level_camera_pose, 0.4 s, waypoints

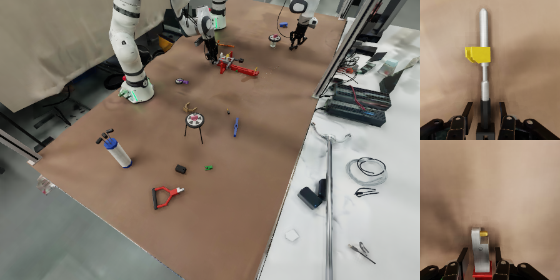R 21 831 1277, 23 97 -12, 46 1 89, 39. L 656 835 1469, -5 100 -2, 65 2 -76, 37. Camera 852, -1 82 57, 100 2 0
R505708569523597488546501589039 L664709617495600498565502424037

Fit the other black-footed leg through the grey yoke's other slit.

R505708569523597488546500589000 L664709617495600498565502424000
